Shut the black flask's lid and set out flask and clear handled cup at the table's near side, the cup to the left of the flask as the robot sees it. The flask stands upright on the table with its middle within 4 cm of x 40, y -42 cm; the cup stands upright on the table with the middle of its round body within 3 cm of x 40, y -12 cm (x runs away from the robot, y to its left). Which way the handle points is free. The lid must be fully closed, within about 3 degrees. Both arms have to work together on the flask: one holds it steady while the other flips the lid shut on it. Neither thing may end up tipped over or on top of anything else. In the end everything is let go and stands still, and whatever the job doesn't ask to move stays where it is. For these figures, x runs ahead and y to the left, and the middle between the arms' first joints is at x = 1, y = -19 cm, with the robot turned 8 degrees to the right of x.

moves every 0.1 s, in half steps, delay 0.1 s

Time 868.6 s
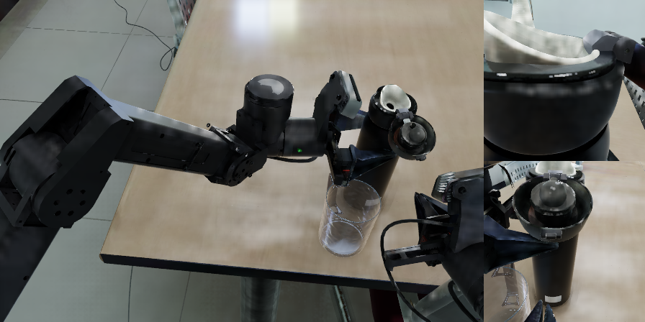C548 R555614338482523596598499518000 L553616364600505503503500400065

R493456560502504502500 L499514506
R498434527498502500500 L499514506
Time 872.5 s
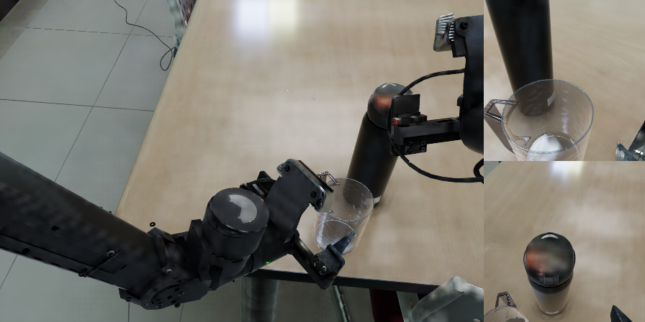C548 R554586348486551585599499516088 L528625336575528560561504421087

R500490502 L483516440497444492500
R500496502 L487512453495454493500
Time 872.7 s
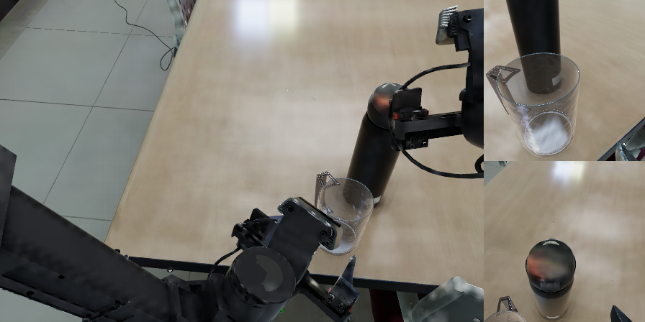C548 R554585348485550585599500517088 L527629328562529573575507434087

L495492481496472488500
L501482496498488486500
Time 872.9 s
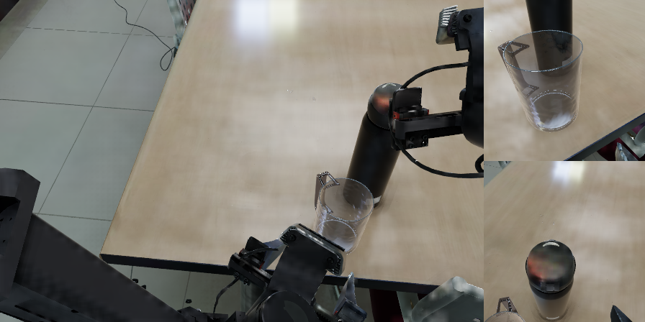C548 R554584349485550586599499517088 L525632324552530580582508444087

L507476505498496484500
L510476502498498484500
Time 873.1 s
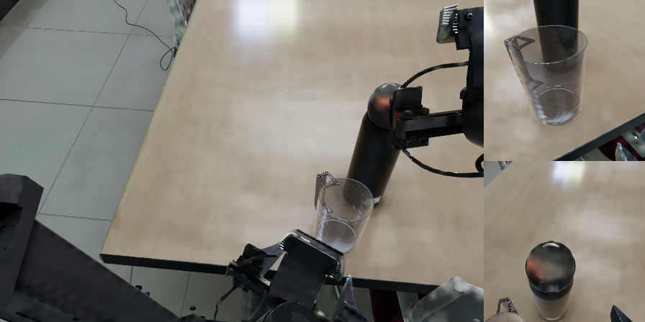C548 R554584349485549586599499517088 L524633323549530581584508446087

L510476502500498486500
L510476501500500486500
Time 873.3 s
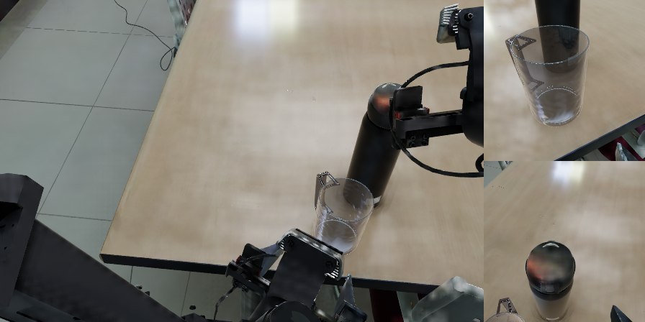C548 R554584349485549586599499517088 L525632324549530582584506447087

L508480501501500490500
L506486499499500492500
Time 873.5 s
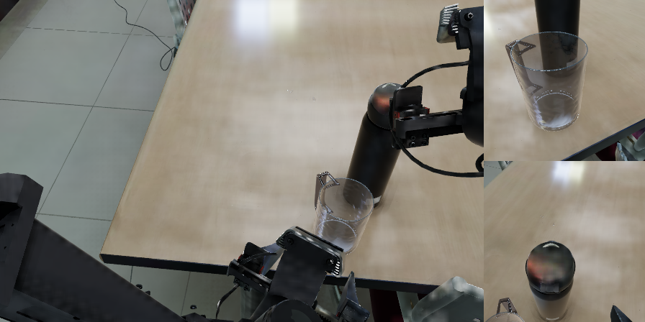C548 R554584349485549586599499517088 L525631324550529582585504447087

L504490499
L502494500
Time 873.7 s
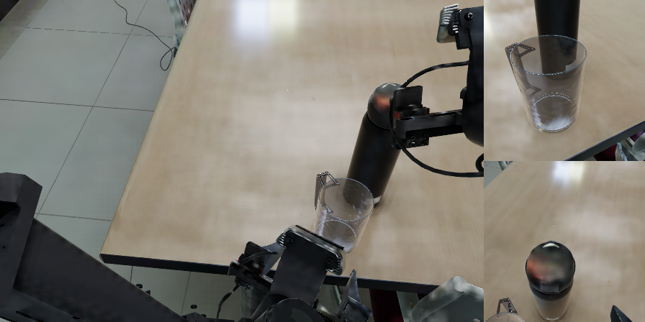C548 R554584349485549586599499517088 L525630324550528582585503447087

L502496500
hold
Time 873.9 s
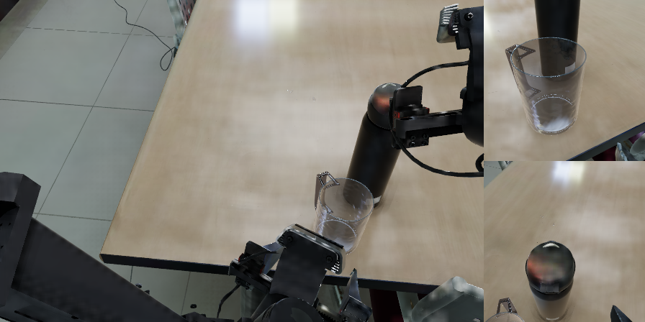C548 R554584349485549586599499517088 L525630324550528582585502447087

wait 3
L511506521500496500500
L522510541500490500500
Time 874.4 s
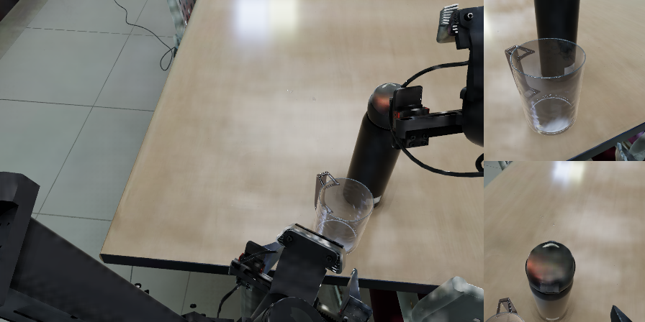C548 R554584349485549586599499517088 L526629324550527582585502447087

L530522564500486502500
L533530574501488504500
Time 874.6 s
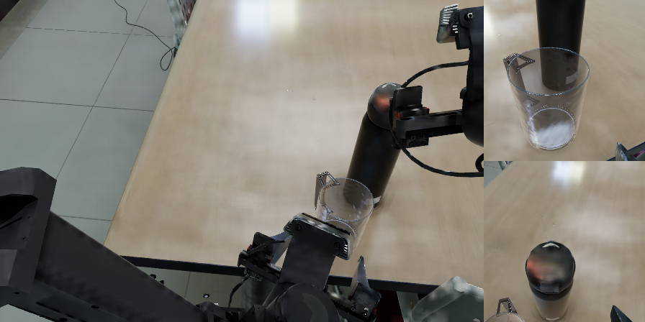C548 R554584349485549586599499517088 L530630331547526584588500452087

L531532572499494506500
L529530562
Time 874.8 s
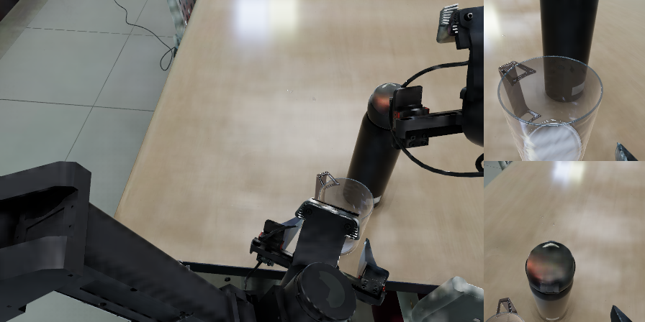C548 R554584349485549586599499517088 L533633339543527586589500455087

L525524545
L519522534
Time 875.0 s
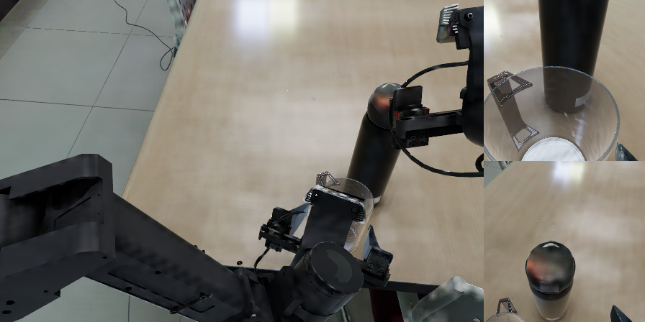C548 R554584349485549586599499517088 L535635344543528586589501455087

L511514517501502504460
L503510506501500504460
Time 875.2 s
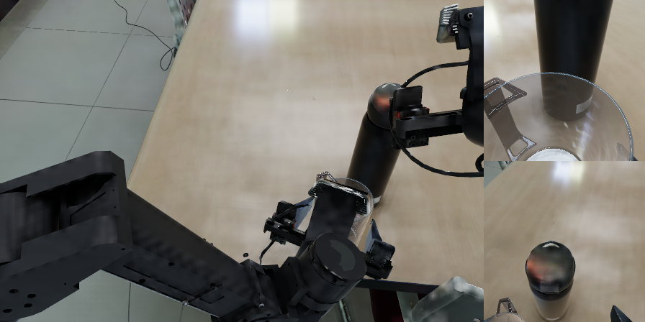C548 R554584349485549586599499517088 L537635345543528586589501455081

L500508500500500502460
L500508500500500502460
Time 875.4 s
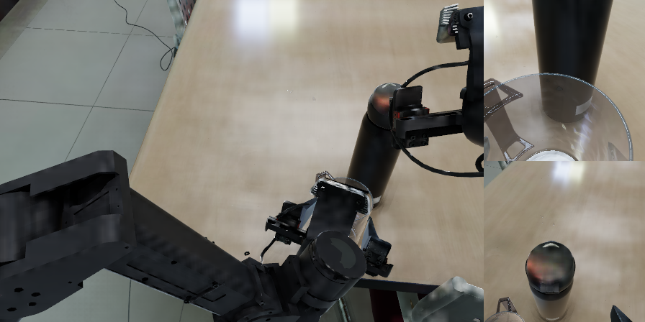C548 R554584349485549586599499517088 L537636346544528586589501454076

L498508500500500502460
L498508500
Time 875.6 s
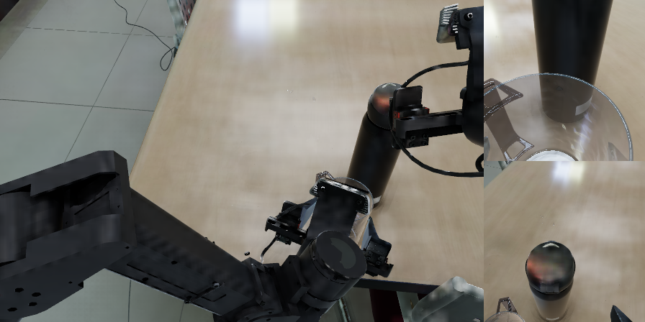C548 R554584349485549586599499517088 L537635346544528586589501454076

L498508498
L498506498
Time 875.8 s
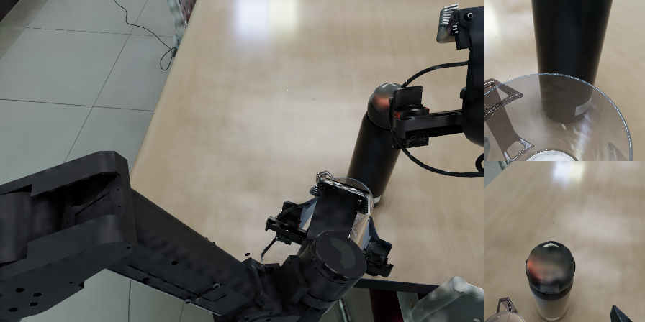C548 R554584349485549586599499517088 L537635346544527586589501454076

L498506500
L498506500
L498506500
L498506498
L498506498
L498506500
L498506500
L500504498
L500504498
